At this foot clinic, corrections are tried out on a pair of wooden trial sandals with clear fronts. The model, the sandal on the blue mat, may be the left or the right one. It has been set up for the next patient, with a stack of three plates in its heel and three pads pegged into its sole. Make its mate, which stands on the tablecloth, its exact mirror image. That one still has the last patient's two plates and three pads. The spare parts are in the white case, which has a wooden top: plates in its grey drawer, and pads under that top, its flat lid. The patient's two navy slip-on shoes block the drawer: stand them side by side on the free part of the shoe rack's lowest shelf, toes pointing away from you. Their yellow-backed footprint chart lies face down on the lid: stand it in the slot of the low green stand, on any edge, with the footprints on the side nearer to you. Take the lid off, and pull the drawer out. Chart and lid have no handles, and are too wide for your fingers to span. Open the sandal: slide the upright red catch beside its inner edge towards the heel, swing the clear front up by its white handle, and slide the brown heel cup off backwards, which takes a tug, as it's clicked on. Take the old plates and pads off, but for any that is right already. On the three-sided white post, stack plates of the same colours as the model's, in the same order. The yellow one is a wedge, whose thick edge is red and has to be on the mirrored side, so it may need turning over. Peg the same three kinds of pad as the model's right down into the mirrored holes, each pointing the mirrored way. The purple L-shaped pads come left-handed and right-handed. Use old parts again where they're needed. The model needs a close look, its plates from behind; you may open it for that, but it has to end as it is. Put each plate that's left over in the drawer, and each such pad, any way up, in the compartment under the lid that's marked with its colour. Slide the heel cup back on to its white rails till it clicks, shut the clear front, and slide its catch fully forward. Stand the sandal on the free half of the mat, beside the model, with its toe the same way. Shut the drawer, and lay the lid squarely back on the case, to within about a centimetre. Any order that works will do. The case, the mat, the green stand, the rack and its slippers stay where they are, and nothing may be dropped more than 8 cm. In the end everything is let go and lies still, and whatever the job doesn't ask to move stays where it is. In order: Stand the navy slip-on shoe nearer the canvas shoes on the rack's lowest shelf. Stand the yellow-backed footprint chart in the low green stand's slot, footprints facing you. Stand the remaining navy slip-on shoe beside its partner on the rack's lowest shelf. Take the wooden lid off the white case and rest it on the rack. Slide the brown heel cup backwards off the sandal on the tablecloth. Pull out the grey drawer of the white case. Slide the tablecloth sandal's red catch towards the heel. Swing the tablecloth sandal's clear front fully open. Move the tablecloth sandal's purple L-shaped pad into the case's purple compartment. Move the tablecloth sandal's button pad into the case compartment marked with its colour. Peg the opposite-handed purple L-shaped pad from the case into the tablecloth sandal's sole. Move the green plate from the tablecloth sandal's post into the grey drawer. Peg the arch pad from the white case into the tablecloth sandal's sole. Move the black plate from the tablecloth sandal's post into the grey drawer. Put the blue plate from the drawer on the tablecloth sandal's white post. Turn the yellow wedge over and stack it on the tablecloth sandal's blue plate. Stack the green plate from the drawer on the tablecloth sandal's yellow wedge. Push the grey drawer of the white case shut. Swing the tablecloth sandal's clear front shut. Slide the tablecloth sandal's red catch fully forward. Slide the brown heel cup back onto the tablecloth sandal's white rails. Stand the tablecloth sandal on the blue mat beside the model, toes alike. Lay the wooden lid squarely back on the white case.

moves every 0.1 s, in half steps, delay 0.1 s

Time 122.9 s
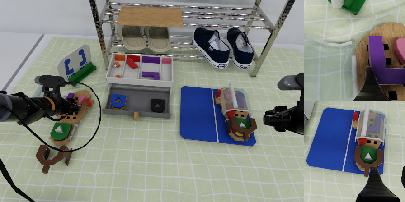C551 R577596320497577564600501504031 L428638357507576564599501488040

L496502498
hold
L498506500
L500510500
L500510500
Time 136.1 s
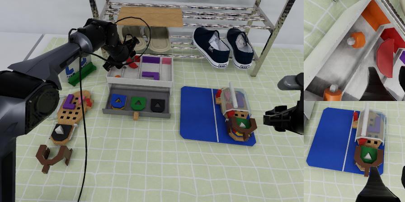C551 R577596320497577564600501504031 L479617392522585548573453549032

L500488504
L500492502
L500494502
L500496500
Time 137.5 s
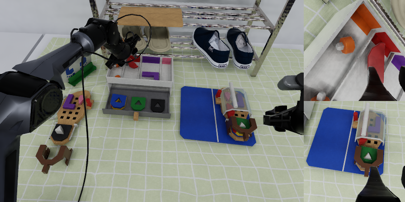C551 R577596320497577564600501504031 L480617395524583550572450549032

L503532512
L502522508
L500518504
L498516502
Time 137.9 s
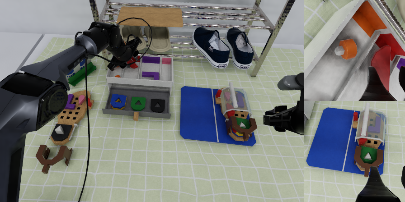C551 R577596320497577564600501504031 L481620397524583550572450549032

L498514502
L498516500
L498516500
L498514500
L500510500
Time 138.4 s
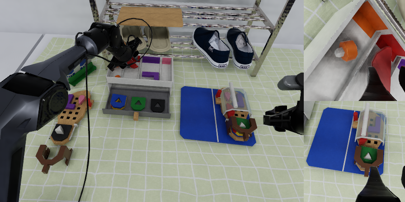C551 R577596320497577564600501504031 L481621397524584549572450548032

L500506500
hold
hold
hold
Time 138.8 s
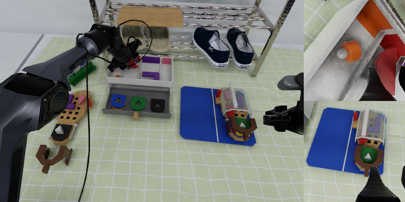C551 R577596320497577564600501504031 L481622397524584549573451548032

L500498500500500500468
L500498500500500500468
L500498500500500500477
L500500498500500500477
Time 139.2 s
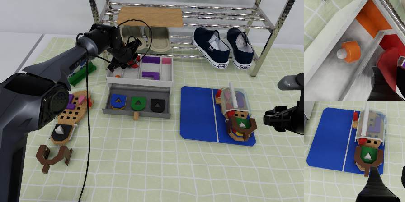C551 R577596320497577564600501504031 L481622397524584549573451548023

L500500498500500500477
L500488498502500500490
L500476498504500500490
L500466500506498498490
L500456500508498498490
L500464498506500498490
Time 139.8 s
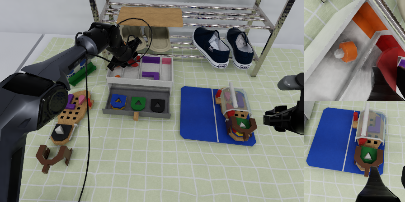C551 R577596320497577564600501504031 L481620397524583550572450548023

L500476498
L500486498
L500490498
L500490498
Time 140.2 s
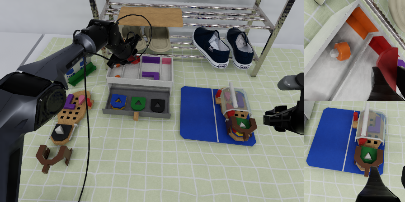C551 R577596320497577564600501504031 L481617397525582551572449547023

L500492498
L500496500
hold
hold
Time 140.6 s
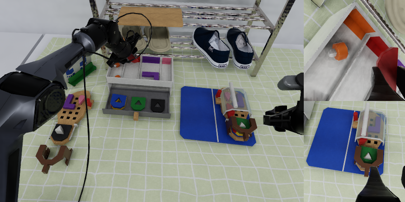C551 R577596320497577564600501504031 L481616397525582552572448546023

hold
L498470498506500500490
L498440496510500497490
L466438470511510511490
L437452444507520526490
L407490417502530540490
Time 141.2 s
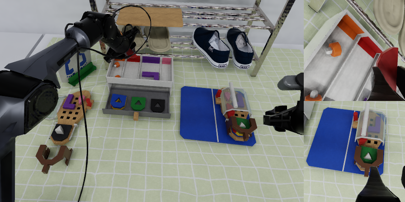C551 R577596320497577564600501504031 L479608394525580554574448542023

L394516406497534548490
L390540402493538550490
L392552400491538549490
L396562402489538547490
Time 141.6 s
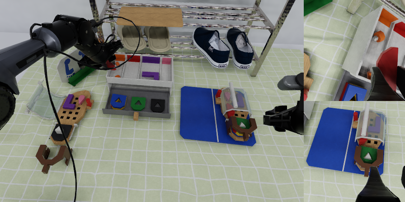C551 R577596320497577564600501504031 L462610377516587547591468528023

L398568404486538543490
L402574403482538539490
L404576403480538537490
L419572415482534531490
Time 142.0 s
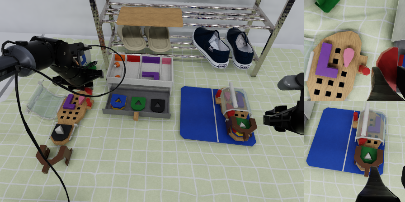C551 R577596320497577564600501504031 L446621359505593535599491509023

L433566424483530525490
L459560454491520517490
L477556477497512510490
L490536495500506506490
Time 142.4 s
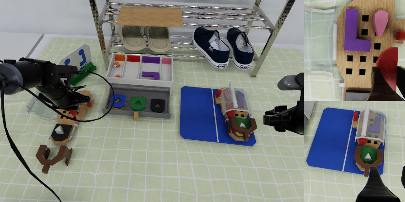C551 R577596320497577564600501504031 L436631347499596527600503494023

L494522500
L494514500
L496512500
L496512498
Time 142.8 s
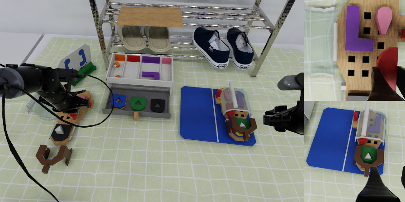C551 R577596320497577564600501504031 L435633347498596528600504493023

L496510498
L498506498
hold
hold
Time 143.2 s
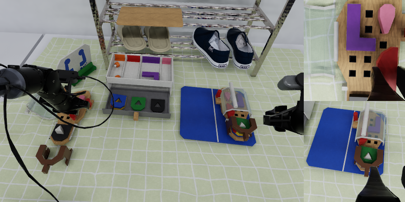C551 R577596320497577564600501504031 L435634347497596527600505492023

hold
L500504500502502500490
L498508498504502500490
L498510498
L498510500
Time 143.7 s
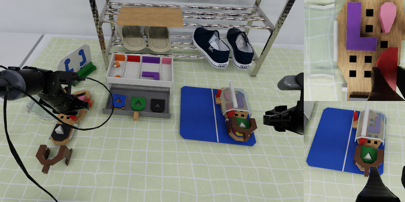C551 R577596320497577564600501504031 L435635347497596528600505492023

L500508502
L500508502
L500506500
hold
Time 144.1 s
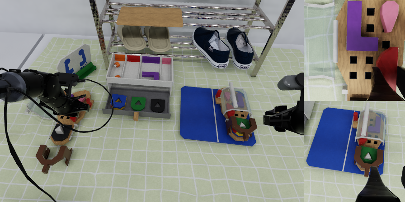C551 R577596320497577564600501504031 L435637347497596529600505492023

hold
hold
hold
L500508500
L500516500
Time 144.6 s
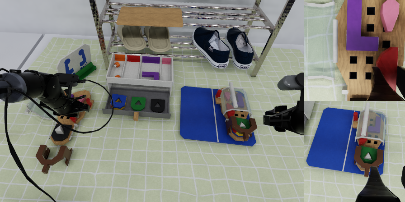C551 R577596320497577564600501504031 L435637347497596529600505492023

L500514500
L500510500
L500510500
L500510500
L500510500
L502510500
L500510500
L500510500
L500510500
L500510500
L500510500
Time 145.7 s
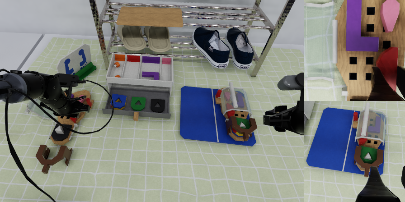C551 R577596320497577564600501504031 L435638347497596529600505492023

L502510500
L500510498
L500512498
L502516498
L500514498
L500514498
L500514498
L500514498
L500514498
L500514498
L500514498
L500514498
L500514496
L500514496
L500514496
L500514496
L500514496
L500510496
L500504496
L500504496498498500514
L502506496498498500514
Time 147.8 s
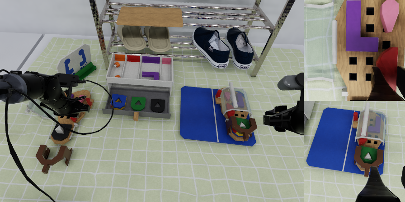C551 R577596320497577564600501504031 L435638347497595530599505491024

L502506496498498500511
hold
hold
hold
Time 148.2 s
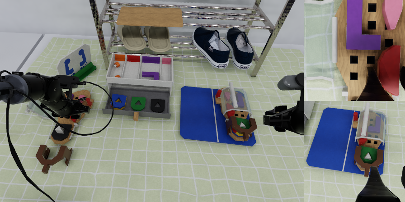C551 R577596320497577564600501504031 L434639347497596529599506492035

L500474494
L497452490498500498500
L483452447492502496500
L471460412488504495500
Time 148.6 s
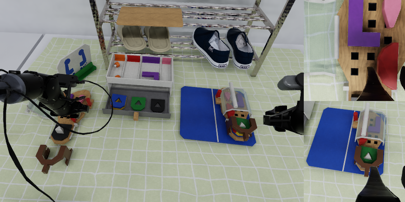C551 R577596320497577564600501504031 L434636345497596528600506492035

L464476396486502493532
L468488396484502493532
L484492433488502495519
L496494466494502496500
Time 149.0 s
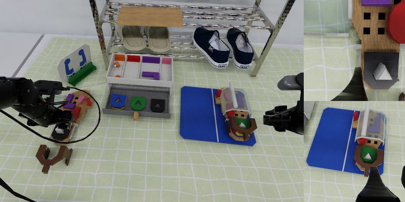C551 R577596320497577564600501504031 L428631331500598522600502491066

L501496488
L502496492
L504496494
L504496494
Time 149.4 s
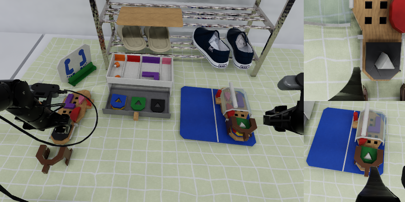C551 R577596320497577564600501504031 L427631329500598521600502490067

L504496496
L502498496
hold
hold
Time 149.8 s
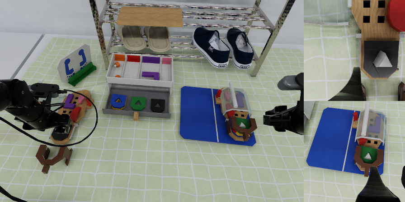C551 R577596320497577564600501504031 L428631328501598520600501490067

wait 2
L500518508
L503538516498500498500
L503548516
L503550514
L501532512
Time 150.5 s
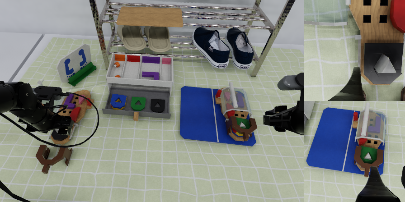C551 R577596320497577564600501504031 L428636329502598518600500490067

L501516510
L500508508
L500506506
L500506506
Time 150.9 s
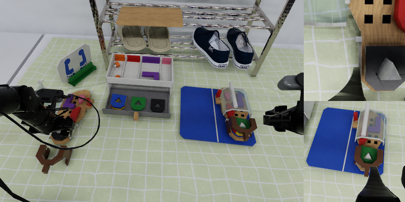C551 R577596320497577564600501504031 L428638329502598519600500490067

L500506506
L500504504
hold
hold
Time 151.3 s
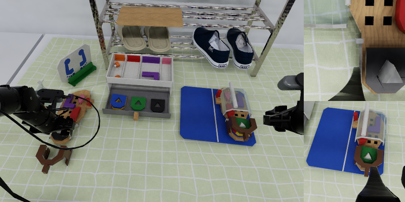C551 R577596320497577564600501504031 L428639330502598519600500491067

hold
hold
L500500500500500500460
L500500500500500500460
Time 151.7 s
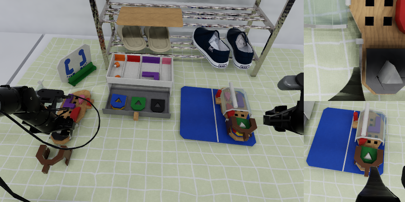C551 R577596320497577564600501504031 L428639330502598519600500491060

L500500500500500500460
L500500500500500500460
L500500500500500500460
L500500500500500500460
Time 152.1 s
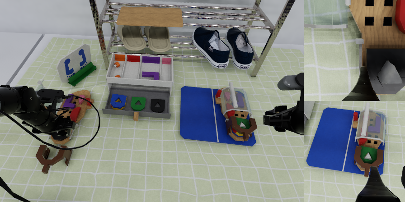C551 R577596320497577564600501504031 L428639330502598519600500491051

L500482500
L500466500
L500450500
L500440502
L500456500
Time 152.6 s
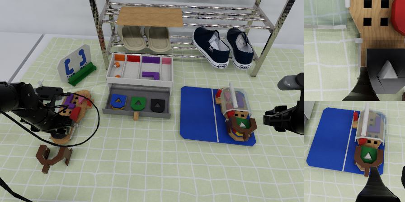C551 R577596320497577564600501504031 L428635330502598519600499490051

L498474500
L496484500
L496486502
L496486504
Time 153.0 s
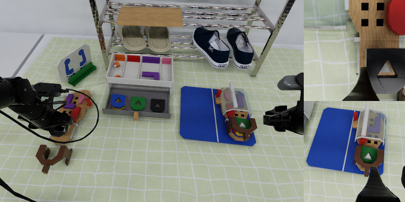C551 R577596320497577564600501504031 L429632330503598518599499490051

L496486504
L498490502
L498494500
hold
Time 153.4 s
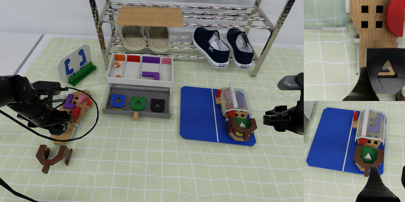C551 R577596320497577564600501504031 L428631330503598519600499490051

hold
hold
hold
L515482519500502500490
L528466536500504500490
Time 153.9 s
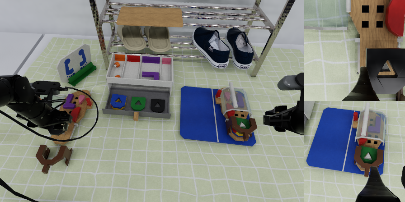C551 R577596320497577564600501504031 L428630330502598519600500491051

L564466568500508500490
L591478589496512500490
L615490591496512500490
L627494587496510500490
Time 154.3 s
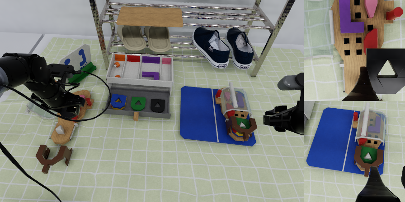C551 R577596320497577564600501504031 L439624343503598521599500486051

L636500572498510500490
L642506564498510500490
L647512550498508502490
L651514539498508502490
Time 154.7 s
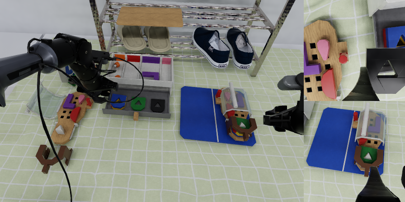C551 R577596320497577564600501504031 L461623357504598521598500480051

L654518523500508502490
L655522511500508500490
L652526497500506500490
L650528487500506500490
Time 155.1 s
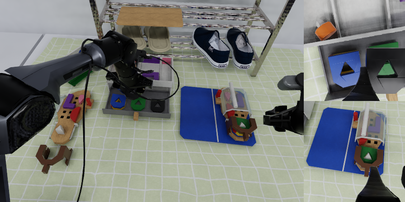C551 R577596320497577564600501504031 L487625362505597522597501475051

L611542486
L575556486
L536558492
L514554499
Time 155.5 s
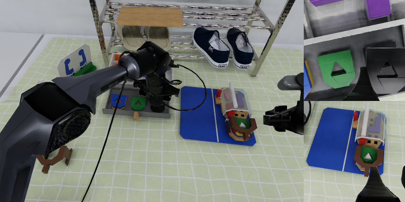C551 R577596320497577564600501504031 L505631359505598521596501472051

L506536504
L504522502
L504516502
L504514500
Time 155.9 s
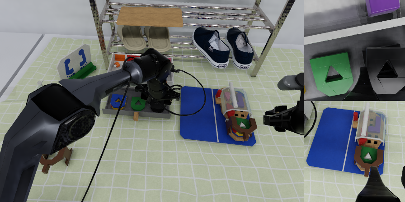C551 R577596320497577564600501504031 L506635359505598521596501473051

L504514500
L504512500
L502510500
L502508498
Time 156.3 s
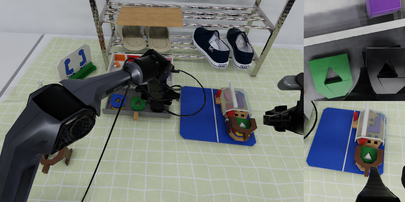C551 R577596320497577564600501504031 L506636360505598522596501473051

L502504498
hold
hold
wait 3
L500500500500500500514
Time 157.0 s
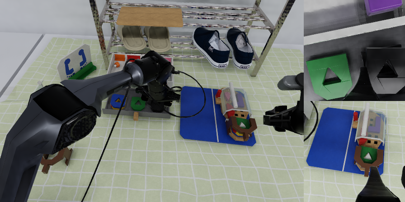C551 R577596320497577564600501504031 L506637359505598521596501473051

L500500500500500500511
L500500500500500500509
hold
hold
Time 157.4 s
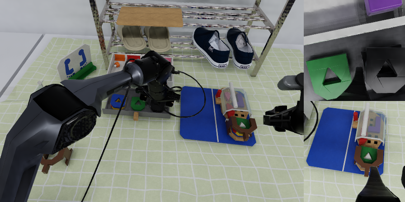C551 R577596320497577564600501504031 L506636359505598521596501473061

hold
L496474500
L490448501
L446446505502490506500
L402448510503482510500
L362466510503476516500
L336482507501470518500
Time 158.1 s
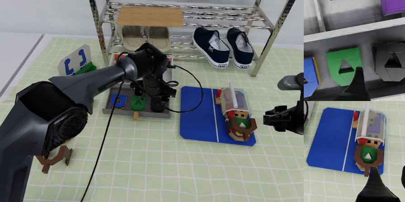C551 R577596320497577564600501504031 L499630360501597523597505477061

L346490499501472518506
L365490494503476514506
L418488497504484508500
L460490500504492502500
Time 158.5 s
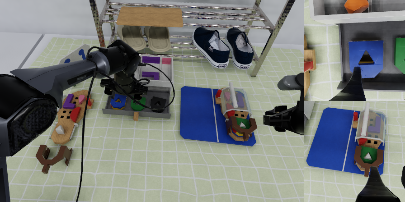C551 R577596320497577564600501504031 L476629359487597522598515491066

L488490505
L494492504
L494492502
L494492502
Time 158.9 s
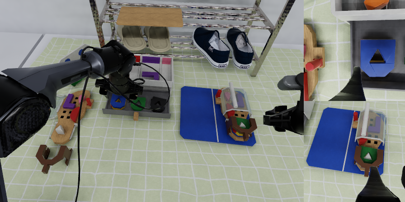C551 R577596320497577564600501504031 L473628359487596523598515492067

L496494502
L496496502
L496498500
hold
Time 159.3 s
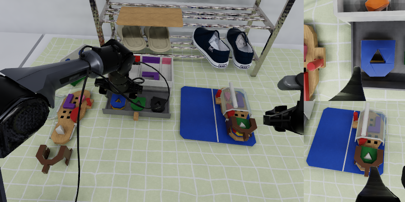C551 R577596320497577564600501504031 L473628359487596523599515493067

hold
hold
hold
L494522508498498500500
L491540519
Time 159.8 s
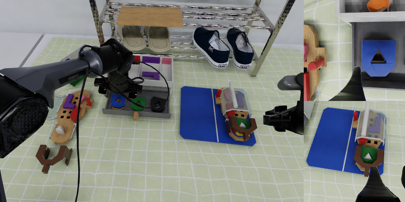C551 R577596320497577564600501504031 L473627359487596523599515493067

L491552519496498500500
L495556512
L498540504
L502524500
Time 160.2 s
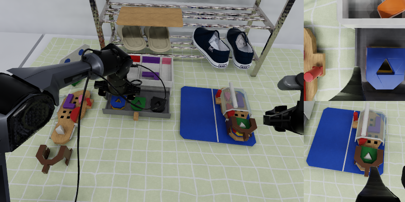C551 R577596320497577564600501504031 L471634362487597522599515494067

L502512500
L502510500
L502510500
L502510500
L502508500
